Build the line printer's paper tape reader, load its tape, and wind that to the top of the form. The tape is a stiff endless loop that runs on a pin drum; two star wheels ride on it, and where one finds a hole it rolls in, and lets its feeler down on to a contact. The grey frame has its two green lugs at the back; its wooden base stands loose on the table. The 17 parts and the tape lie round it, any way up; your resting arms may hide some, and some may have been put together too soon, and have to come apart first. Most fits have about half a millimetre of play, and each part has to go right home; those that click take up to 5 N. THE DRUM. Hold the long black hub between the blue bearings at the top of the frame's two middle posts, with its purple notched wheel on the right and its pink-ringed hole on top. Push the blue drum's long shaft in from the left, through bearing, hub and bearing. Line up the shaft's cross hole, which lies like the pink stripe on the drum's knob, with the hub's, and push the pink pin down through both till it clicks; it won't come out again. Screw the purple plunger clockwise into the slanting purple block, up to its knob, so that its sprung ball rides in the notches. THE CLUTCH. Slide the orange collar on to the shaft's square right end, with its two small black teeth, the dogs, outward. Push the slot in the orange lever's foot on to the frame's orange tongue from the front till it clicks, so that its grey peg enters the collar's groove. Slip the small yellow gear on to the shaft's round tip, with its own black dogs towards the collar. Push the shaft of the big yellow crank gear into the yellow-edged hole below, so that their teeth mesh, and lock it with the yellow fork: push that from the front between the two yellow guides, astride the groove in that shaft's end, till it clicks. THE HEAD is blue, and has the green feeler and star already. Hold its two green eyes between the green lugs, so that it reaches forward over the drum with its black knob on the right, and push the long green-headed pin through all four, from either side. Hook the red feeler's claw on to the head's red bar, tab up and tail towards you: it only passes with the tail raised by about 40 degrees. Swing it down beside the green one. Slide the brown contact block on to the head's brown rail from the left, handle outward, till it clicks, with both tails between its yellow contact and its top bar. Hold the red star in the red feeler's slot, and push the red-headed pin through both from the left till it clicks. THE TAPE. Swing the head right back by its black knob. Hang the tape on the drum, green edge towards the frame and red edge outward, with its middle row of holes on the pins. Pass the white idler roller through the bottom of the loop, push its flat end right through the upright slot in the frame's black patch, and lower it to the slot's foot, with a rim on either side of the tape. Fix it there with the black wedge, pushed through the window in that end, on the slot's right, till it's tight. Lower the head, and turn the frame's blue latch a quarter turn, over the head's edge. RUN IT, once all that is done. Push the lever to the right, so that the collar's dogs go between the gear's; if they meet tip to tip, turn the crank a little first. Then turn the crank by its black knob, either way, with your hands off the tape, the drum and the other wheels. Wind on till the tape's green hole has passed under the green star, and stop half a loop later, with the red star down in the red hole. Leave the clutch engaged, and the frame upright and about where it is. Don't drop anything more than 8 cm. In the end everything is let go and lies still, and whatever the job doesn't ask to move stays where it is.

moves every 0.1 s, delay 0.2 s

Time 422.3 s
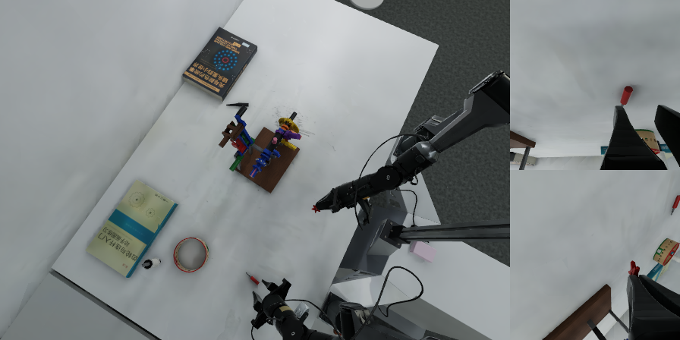C575 R548700271434571477450435443003 L502712214464587533434502424035

L495509504
L496508503
L496508503
L496508503
